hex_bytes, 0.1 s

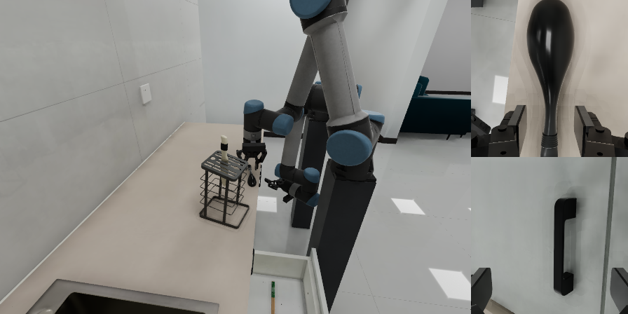R 207 732 1104, -66 0 75, -75 1 -66, 85. L 69 523 874, 0 99 10, -100 0 -3, 36. Camera 952, 0 48 88, 100 0 0

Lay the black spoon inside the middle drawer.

8008008008008008000027FE80181F80080080093B
